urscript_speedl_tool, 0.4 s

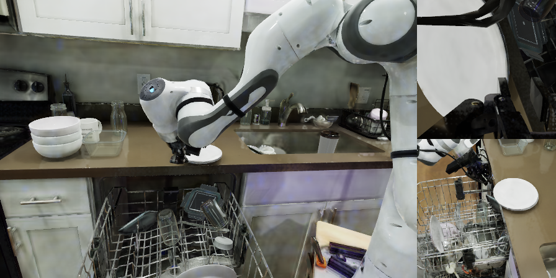R -59 349 759, 20 78 60, -23 63 -74, 26. Camera 407, 2 34 94, 100 -6 0

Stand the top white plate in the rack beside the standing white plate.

speedl(in_tool([0.000, 0.000, -0.001, 0.00, 0.00, 0.00]), a=5)
rq_move(181)
